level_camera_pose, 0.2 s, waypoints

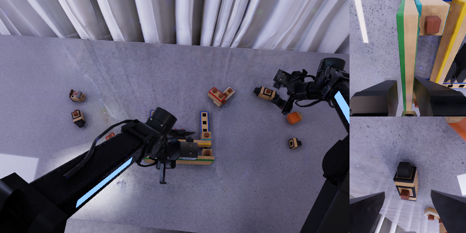R 372 655 396, -34 83 45, -53 22 -82, 66. L -17 639 148, 34 94 -1, 3 -1 100, 16. Camera 709, -2 91 42, 100 2 0
R593664349466583545447522418066 L496660287534594499503499600016

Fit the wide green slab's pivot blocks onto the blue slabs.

R593664349466583544447522418065 L496660287533594499503499600000
